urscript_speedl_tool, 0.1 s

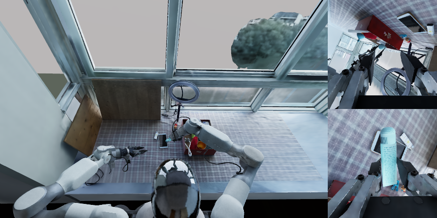R 87 1044 611, -40 89 20, -46 -38 80, 25. L -110 1005 496, 82 43 39, -55 39 74, 42. Camera 1199, 2 75 66, 100 -3 0

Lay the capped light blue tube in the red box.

speedl(in_tool([-0.285, -0.004, -0.045, 0.08, -0.29, -0.59]), a=5) # right
rq_move(255) # right
speedl(in_tool([0.001, 0.000, 0.005, 0.00, 0.00, 0.00]), a=5) # left
rq_move(139) # left
